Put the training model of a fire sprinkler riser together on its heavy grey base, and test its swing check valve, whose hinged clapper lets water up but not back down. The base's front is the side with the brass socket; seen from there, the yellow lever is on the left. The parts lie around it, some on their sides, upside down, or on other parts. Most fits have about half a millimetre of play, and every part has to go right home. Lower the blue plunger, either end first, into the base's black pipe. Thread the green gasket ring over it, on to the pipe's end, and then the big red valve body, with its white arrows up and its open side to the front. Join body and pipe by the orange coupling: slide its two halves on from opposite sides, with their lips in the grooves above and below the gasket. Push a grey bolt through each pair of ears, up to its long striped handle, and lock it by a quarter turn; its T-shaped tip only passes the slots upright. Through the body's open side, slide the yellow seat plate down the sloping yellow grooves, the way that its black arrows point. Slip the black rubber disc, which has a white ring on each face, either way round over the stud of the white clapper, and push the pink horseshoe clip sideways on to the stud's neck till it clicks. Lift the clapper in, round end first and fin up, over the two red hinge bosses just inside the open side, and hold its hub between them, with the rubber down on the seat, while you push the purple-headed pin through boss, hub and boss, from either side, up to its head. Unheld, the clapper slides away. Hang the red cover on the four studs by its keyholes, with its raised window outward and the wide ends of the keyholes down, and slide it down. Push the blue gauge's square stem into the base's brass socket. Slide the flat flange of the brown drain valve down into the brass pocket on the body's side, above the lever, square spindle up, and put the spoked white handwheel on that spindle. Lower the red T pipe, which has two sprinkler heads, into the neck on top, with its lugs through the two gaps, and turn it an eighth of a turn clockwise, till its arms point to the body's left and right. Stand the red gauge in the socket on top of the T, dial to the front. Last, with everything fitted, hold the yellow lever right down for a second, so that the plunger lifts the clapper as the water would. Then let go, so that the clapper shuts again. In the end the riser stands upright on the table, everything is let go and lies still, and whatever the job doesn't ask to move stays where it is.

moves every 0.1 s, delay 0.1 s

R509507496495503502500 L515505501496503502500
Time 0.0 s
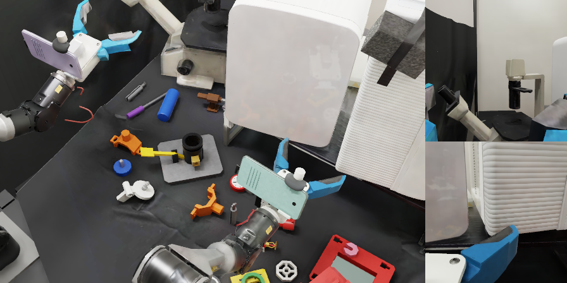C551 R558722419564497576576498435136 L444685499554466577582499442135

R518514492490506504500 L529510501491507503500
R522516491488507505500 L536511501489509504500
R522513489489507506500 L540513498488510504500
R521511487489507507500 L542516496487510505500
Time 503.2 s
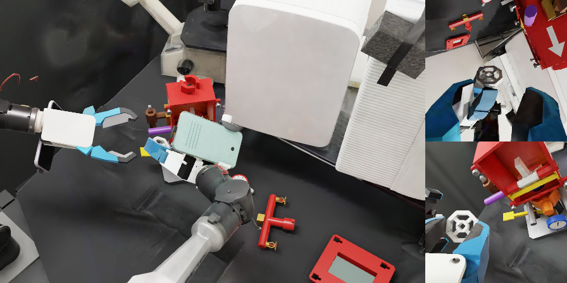C551 R469716419454543578580558514045 L459713421597525501509460591063

R491488506502499502490
R493489504
R495490503
R497491502
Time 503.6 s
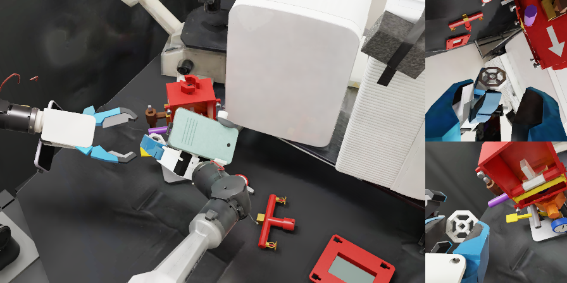C551 R467715421454543578580558515045 L459713421597525501509460591063

R497491502
R497491501
R497492501
R498493501
R498495500
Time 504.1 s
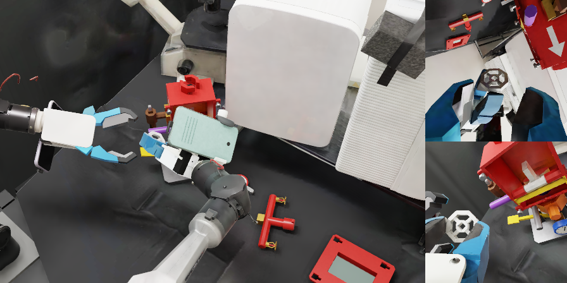C551 R467713421454542578579559516045 L459713421597525501509460591063

R498497500
hold
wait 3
L508501499499502499500
L516503499499504498500
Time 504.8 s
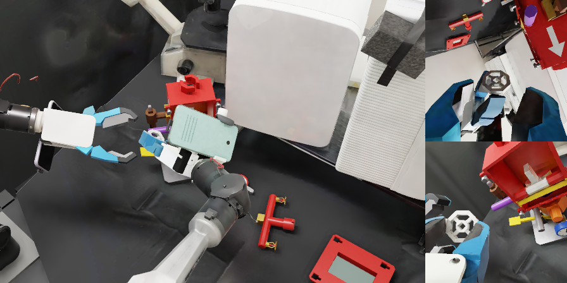C551 R467713421453541578579559516045 L460713421597524501509461592063

L514502499500503498500
L514502502
L514502503
L514503503
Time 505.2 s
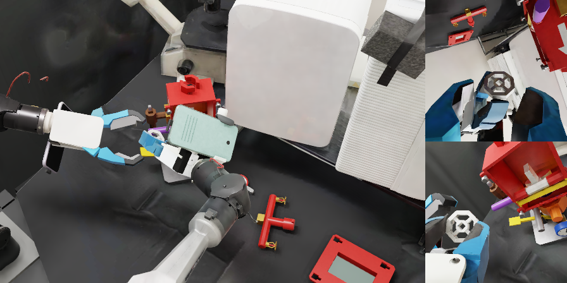C551 R467713421453541578579559516045 L464714420597523497512462592063

L510502503
L508502504
L508502503
L509502503
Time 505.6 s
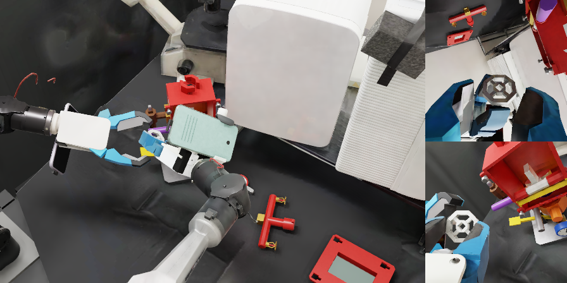C551 R467713421453541578579559516045 L467715420597523497512463592063

L510501503
L510501503
L507500503
L504499503
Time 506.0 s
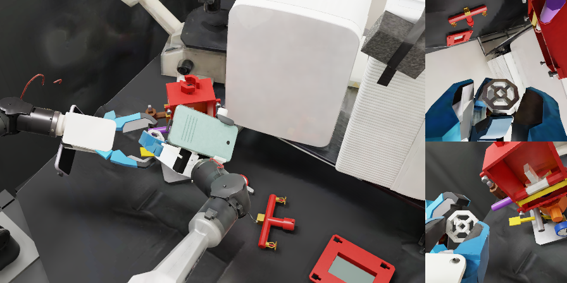C551 R467713421453541578579559516045 L470716420597523497512463592063

L502498503
L502498503502500500460
L501498503502500500460
L501499502501500500460
